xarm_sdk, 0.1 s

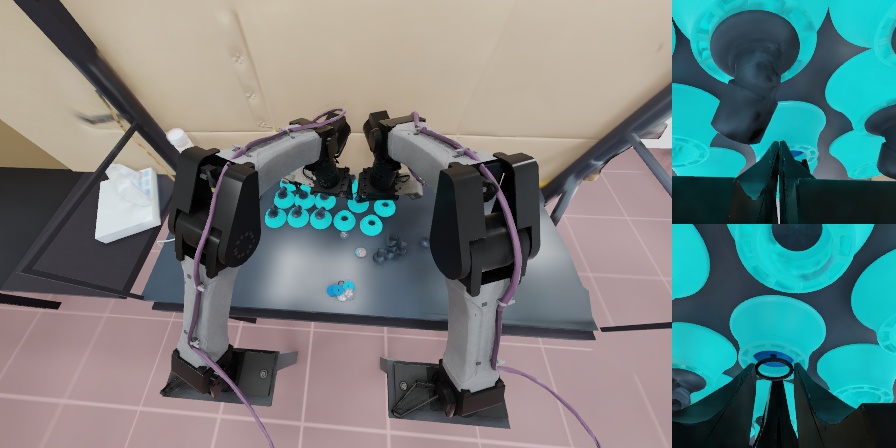R 439 -51 40, 9 6 -99, -100 -1 -9, 22. L 439 -12 37, 12 -16 -98, 97 -17 15, 0. Camera 66 -19 587, 46 6 -89, 7 -100 -3
right.set_servo_cartesian([438.6, -51.0, 40.4, -174.7, 3.2, -89.2])
right.set_gripper_position(214)
left.set_servo_cartesian([438.7, -11.6, 36.6, 171.3, 8.0, 79.0])
left.set_gripper_position(0)

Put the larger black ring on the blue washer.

right.set_gripper_position(334)
left.set_servo_cartesian([438.0, -10.8, 34.6, 171.9, 7.5, 79.0])
